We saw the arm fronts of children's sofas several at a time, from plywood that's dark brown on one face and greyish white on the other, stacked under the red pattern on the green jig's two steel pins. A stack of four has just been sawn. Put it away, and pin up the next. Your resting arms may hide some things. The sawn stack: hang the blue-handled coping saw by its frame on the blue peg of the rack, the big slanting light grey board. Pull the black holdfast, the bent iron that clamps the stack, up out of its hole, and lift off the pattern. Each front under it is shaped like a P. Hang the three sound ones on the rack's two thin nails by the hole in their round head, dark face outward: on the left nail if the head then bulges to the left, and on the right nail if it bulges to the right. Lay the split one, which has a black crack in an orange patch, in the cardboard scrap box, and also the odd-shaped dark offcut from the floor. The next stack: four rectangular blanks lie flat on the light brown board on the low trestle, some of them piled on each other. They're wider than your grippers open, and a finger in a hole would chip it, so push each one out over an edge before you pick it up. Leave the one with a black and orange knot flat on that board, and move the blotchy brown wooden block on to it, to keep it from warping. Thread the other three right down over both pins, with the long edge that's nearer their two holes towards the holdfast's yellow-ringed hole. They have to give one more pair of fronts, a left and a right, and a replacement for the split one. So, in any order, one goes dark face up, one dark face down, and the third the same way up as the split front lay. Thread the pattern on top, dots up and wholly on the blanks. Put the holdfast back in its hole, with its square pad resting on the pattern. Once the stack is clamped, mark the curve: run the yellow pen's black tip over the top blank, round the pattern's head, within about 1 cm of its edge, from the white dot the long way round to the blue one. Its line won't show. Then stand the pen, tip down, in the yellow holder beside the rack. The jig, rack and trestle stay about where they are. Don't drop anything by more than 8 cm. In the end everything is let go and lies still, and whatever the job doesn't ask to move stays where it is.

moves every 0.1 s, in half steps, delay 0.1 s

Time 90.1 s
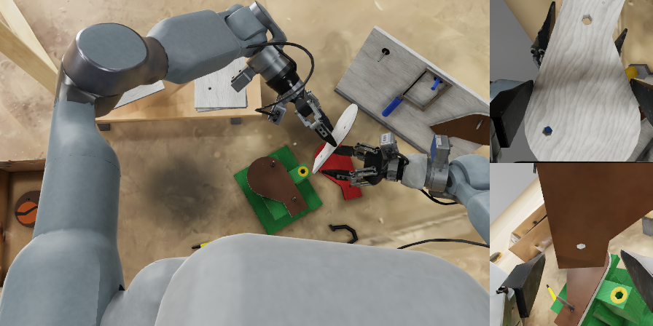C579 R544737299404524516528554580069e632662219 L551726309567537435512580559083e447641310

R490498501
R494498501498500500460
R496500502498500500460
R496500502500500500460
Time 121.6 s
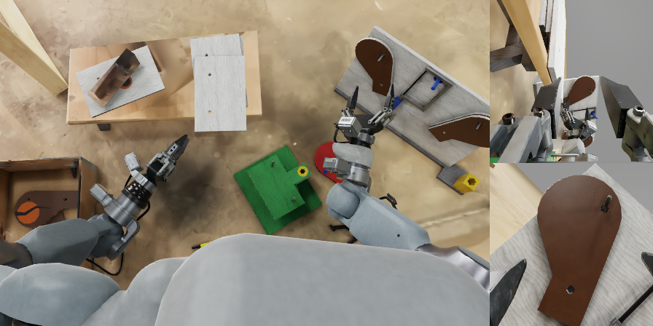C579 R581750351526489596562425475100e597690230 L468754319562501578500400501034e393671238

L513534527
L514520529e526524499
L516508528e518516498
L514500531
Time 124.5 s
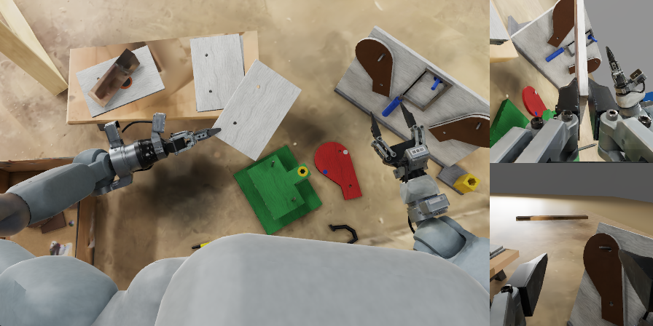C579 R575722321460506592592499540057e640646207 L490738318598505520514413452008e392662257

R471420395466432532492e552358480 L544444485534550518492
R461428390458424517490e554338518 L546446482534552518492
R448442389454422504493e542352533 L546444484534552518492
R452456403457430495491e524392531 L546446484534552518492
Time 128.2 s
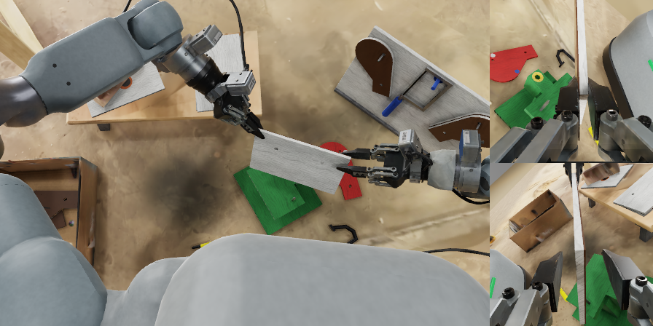C579 R549716294408537516532543584038e642642209 L511717307567553449470457415008e401643288

R498502498500500500462
R498502496500500500475
R500504498500500500493
R500504498500500500493
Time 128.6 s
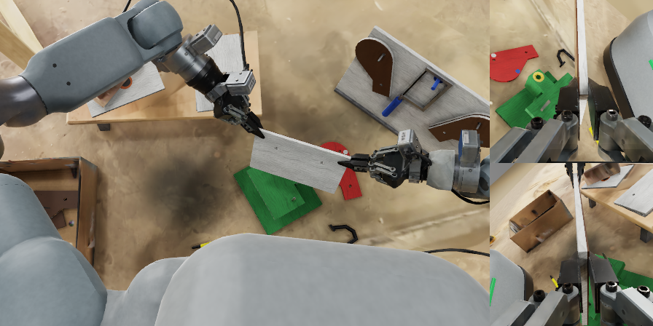C579 R549716294408536516532543584008e642642209 L511717307567554449470457415008e401643288

R500504500500500500493
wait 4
L500498500500500500522
L500498500500500500522
L500500502502500500518
R496492498 L499504506502500502505
R496492498 L498504504
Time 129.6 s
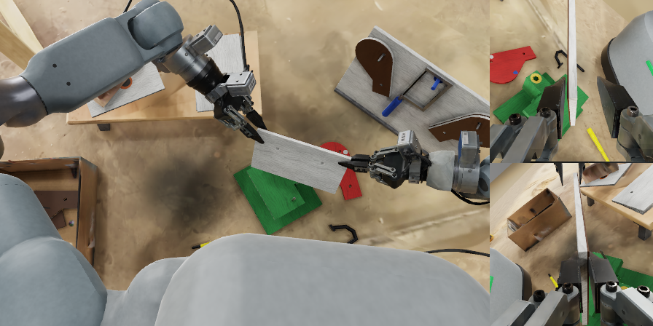C579 R549717294409537516532543584008e642642209 L511716307567553449469457415028e401643288

R498494498 L498502504
hold
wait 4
L485488512
L469476524
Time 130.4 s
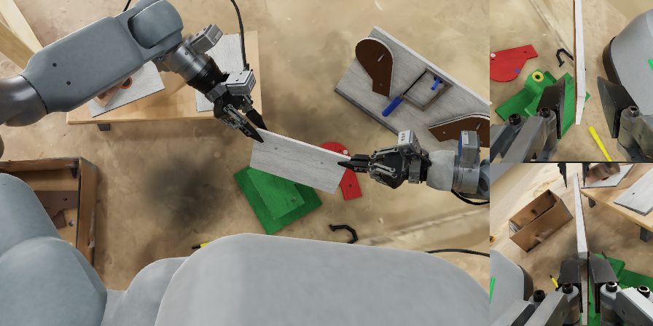C579 R549716294408537516532543584008e642642209 L509715308567553448469457415028e400642288

R502506486491506507493 L455480530492488503522
R507512471482512516493 L453488528485480508522
R510530448471518524493 L466530504474468515540
R510538434463524531493 L486564486468460518538
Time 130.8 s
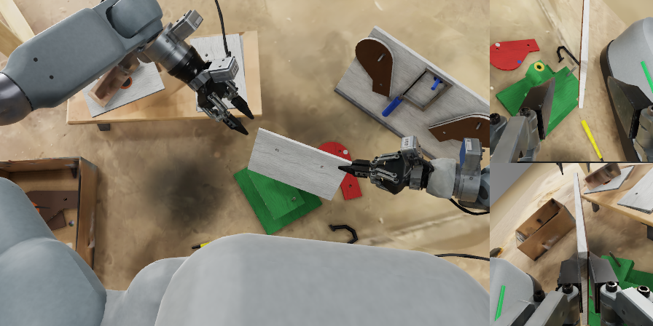C579 R550717289406528520533556576008e642642206 L503714313571552453484447417057e398641285

R501548427458528533493 L494588468468466516538e491524477
R492552431456530536493 L505588471473474513522e503528488
R482554434456530538493 L504570479481482510515
R478558438456530538493 L504548483487486506507
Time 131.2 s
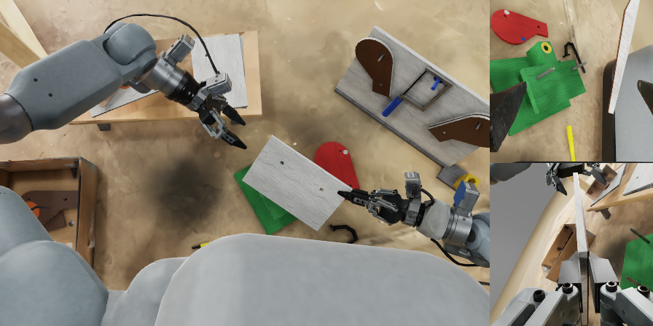C579 R548725276407510535527584548008e638647199 L503731308575551458507431428097e397645282

R475564445456532536493 L501522494494492503500
R474570449456532536493 L502506496
R472568455460530533493e441558445
R473566463463528527493e439552445 Le501488510
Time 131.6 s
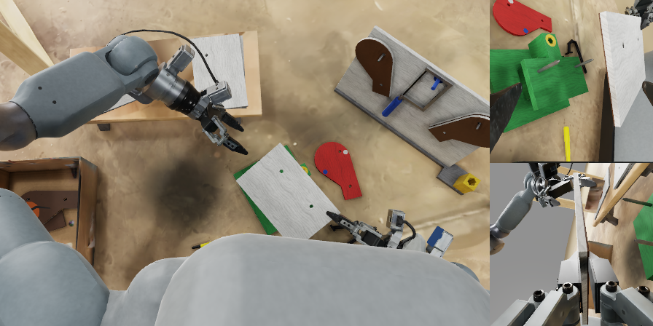C579 R543737267416500554510598515008e630657190 L503734308576552460510430429100e397647281

R483548476474522519493 Le501486512
R488534485481516512493
R495516493491508507493
R493506493
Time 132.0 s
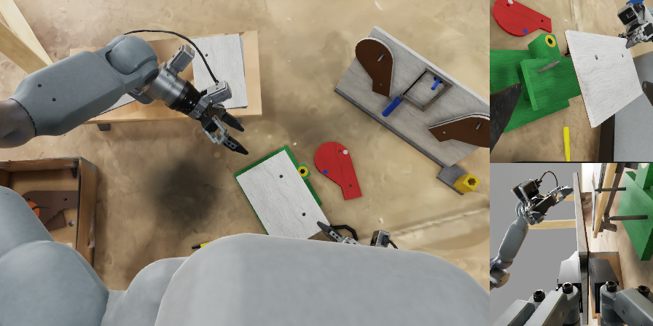C579 R540744264423500564501600500008e622663183 L503734308576551460510430429100e397646282

R496502497
R496502498
R496500498
R496500498
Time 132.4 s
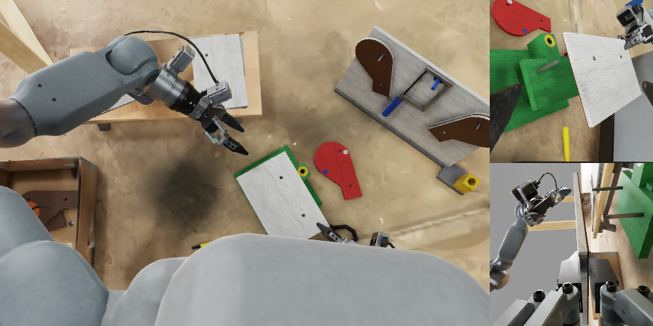C579 R541744264423500564501600500008e622664183 L503734307576551460510430430100e397646282

R496500498
R496500498
hold
hold
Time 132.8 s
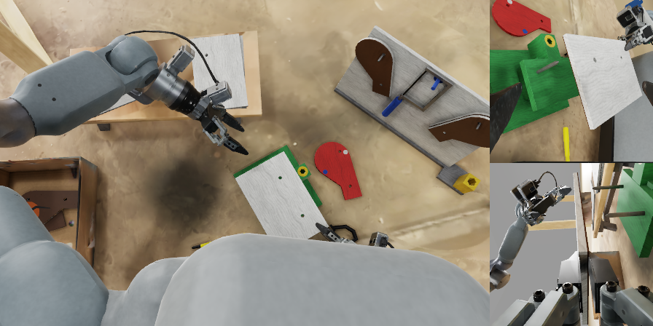C579 R540744263423500564500600500008e621665183 L503734307576551460510430430100e397646282

hold
R496504517
R492508533
R489510546
R490514548
R490512537
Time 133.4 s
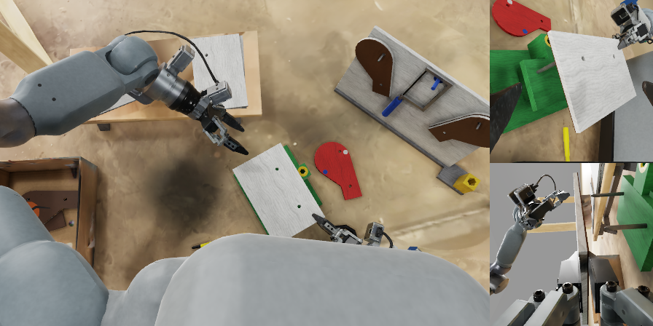C579 R538746271423500564500600500008e620668185 L503734307576551460510430430100e397646282

R495512527
R497516512
R499520506
R500514500
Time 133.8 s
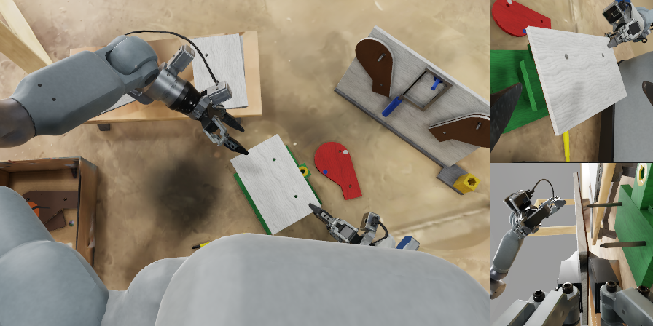C579 R537749275423500564500600500008e618671188 L503734307576551460510430430100e397646282

R502504500
hold
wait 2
R502504500
R502508500
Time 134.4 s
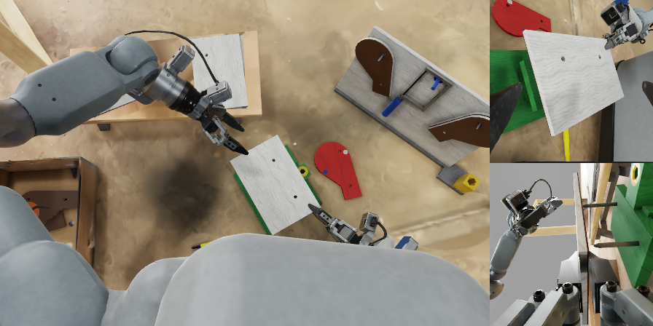C579 R537749275423500564500600500008e617672188 L503734307576551460510430430100e397646282

R500514500
R500516500
R500518500
R500518500
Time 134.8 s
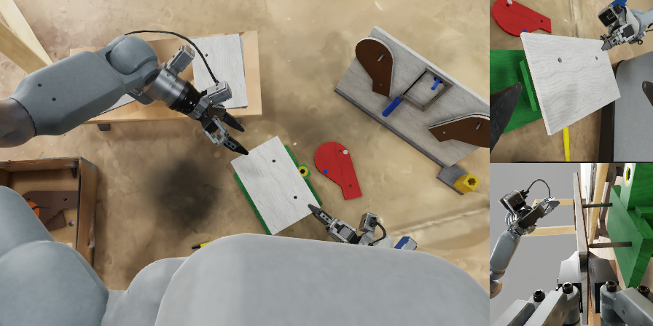C579 R537752275423500564500600500008e615674189 L503734307576551460510430430100e397646282

R500520500
R500522500
R500526500
R502528500
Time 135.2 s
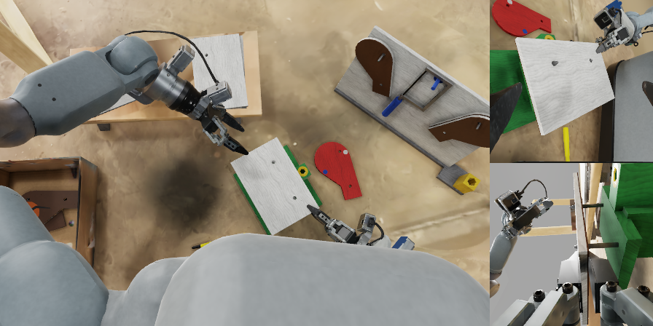C579 R537757275423500564500600500008e612677191 L503734307576551460510430430100e397646282

R502530500
R502532500
R500532500
R502532500
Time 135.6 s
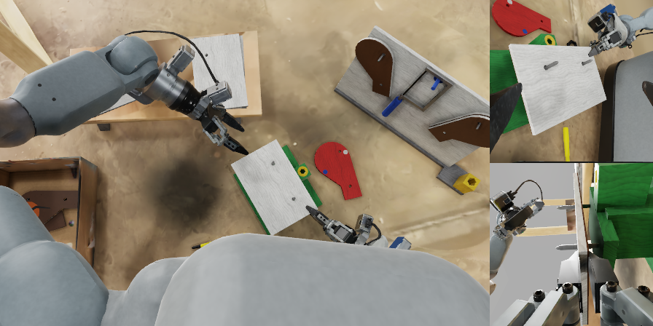C579 R537762275423500564500600500008e610680193 L503734307576551460510430430100e397646282

R502518500
R502508500
hold
hold
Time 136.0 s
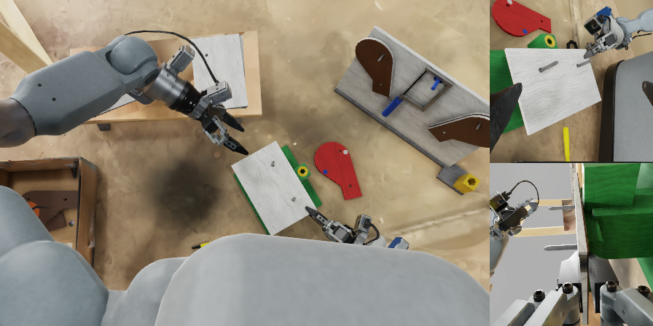C579 R537764275423500564500600500008e608681194 L503734307576551460510430430100e397646282

hold
hold
R500500500500500500514
R500500500500500500506
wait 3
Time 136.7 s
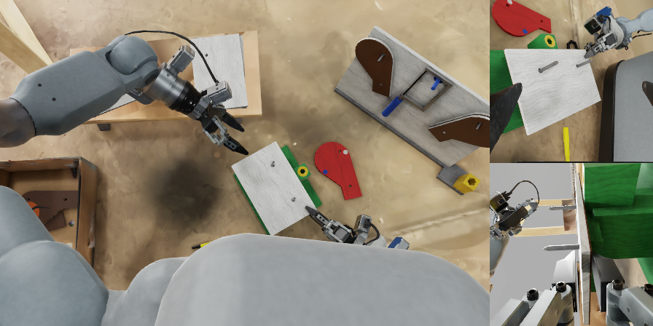C579 R537764275423500564500600500014e608681194 L503734307576551460510430430100e397646282

hold
R507502493
R515502488
R520502483
R524504481
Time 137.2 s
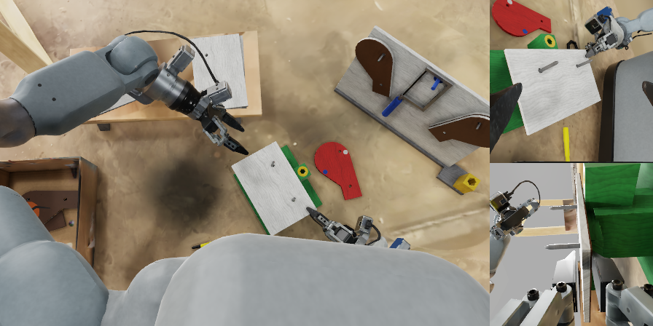C579 R539764273423499564500600501014e608681194 L503734307576551460510430430100e397646282

R522502481
R520502483
R515502490
R509502495
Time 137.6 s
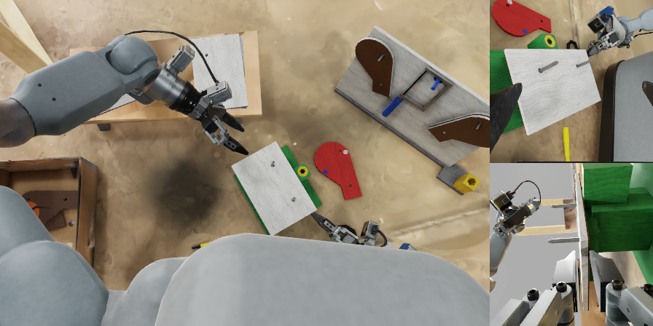C579 R542764271423500564500600500014e609680193 L504734307576551460510430430100e397646282

R506502497
R504502498
R504500498
hold
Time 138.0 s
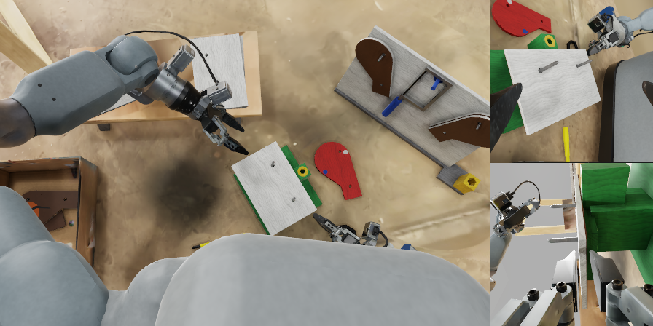C579 R542764270423500564500600500014e609680193 L504734307576551460510430430100e397646282

hold
hold
hold
R500474500 L494502519501490508500
R500448500 L488504536504480516500
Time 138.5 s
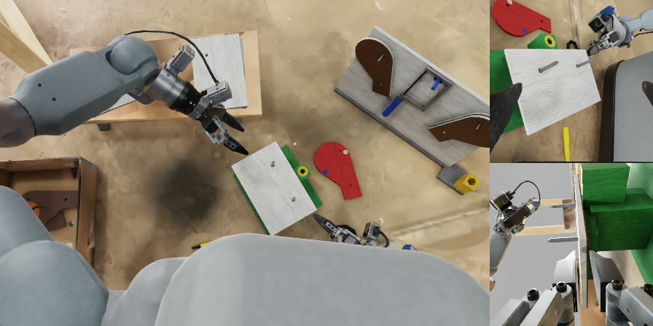C579 R542762270423501564501600500014e611678192 L504734309576553462514430430100e396645281

R498440502 L479504561505466526496
R494444503 L477504575506458534500
R494468501 L471504590509448541492e474474481
R498488500 L470506600509442545494e484464502
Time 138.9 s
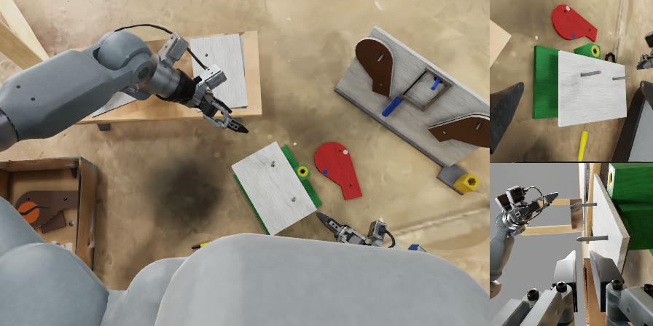C579 R543753270423500564500600500014e617672188 L498737326568572488552441437095e392642278

L465506607510438549492
L461508611511436555495
L462508615511432557493e547498557
L460504624511428559495e574502578
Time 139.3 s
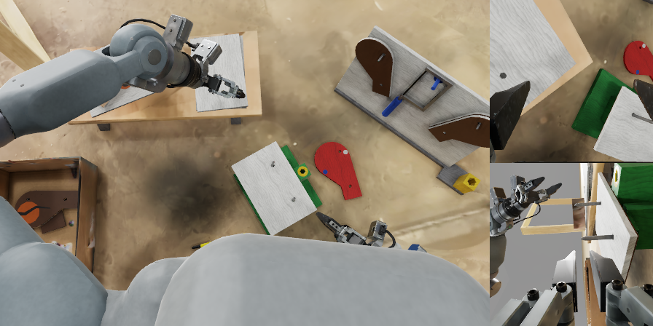C579 R542753270423500564500600500014e617672188 L491740350536591520590472468086e397640285

L459506610508434553494e586508580
L461506593508442547500e591514574
L477504563506466530500
L483506540502480516500
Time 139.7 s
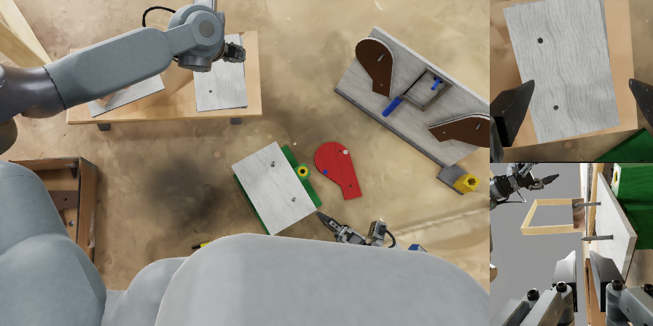C579 R542753270423500564500600500014e617672188 L486740365503595530600498498081e408641294

L485504522501488508500
L495500509
L496500502
hold
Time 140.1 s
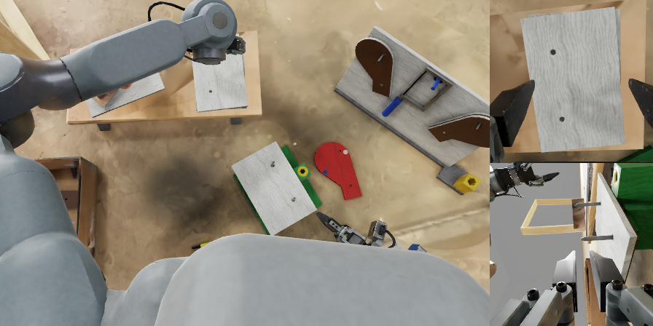C579 R542753270423500564500600500014e617672188 L484741367498595531600501503081e414642298

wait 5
L497512523500498500500
L493524545500496500500
L485542574500492500500
L479554591500488500500
L472556586500486502500
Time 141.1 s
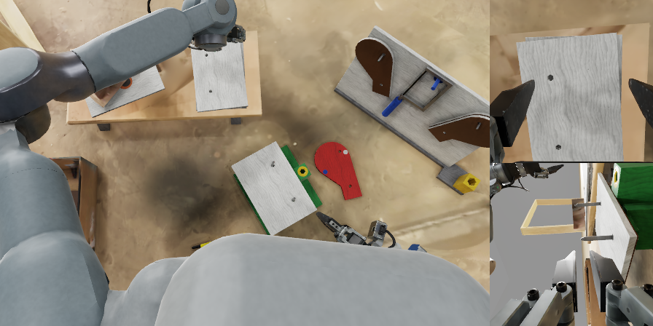C579 R542753270423500564500600500014e617672188 L484748381498595531600500507081e421644301

L473550576498488504500
L478542553498492502500
L482534534
L484538514
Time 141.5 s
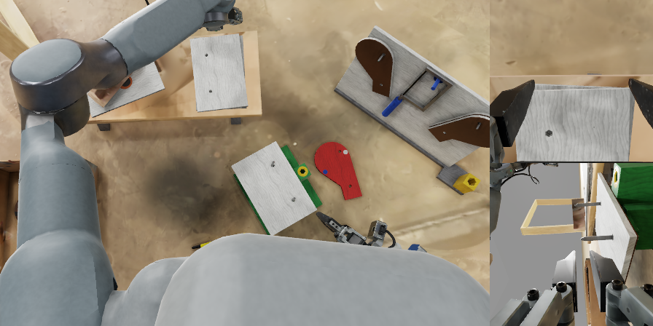C579 R542753270423500564500600500014e617672188 L481755393496595531599500513081e432647304

L494542503
L497540492
L497534488
L500520480
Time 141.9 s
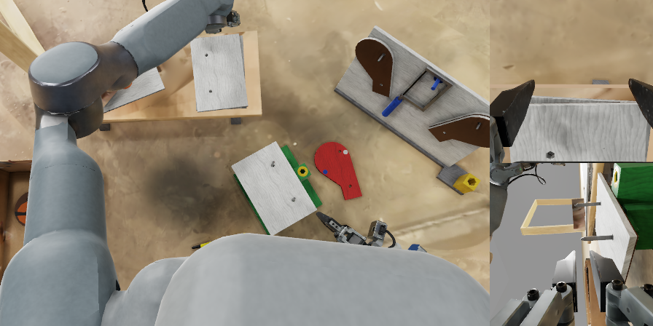C579 R542753270423500564500600500014e617672188 L480762393495595531599501513081e435649304

L505510471e484494498
L517506460500514500500e474488499
L523504459500526502500
L532504452498532500500
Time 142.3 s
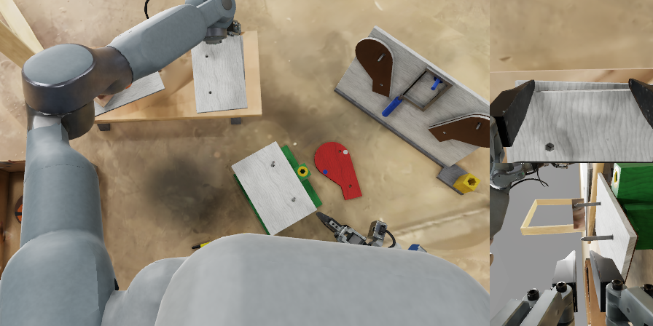C579 R542753270423500564500600500014e617672188 L483763388497595532600501506081e431648303

L536504449498536500500
L532504448498538500500
L530504446498540500500
L521498459498532500500
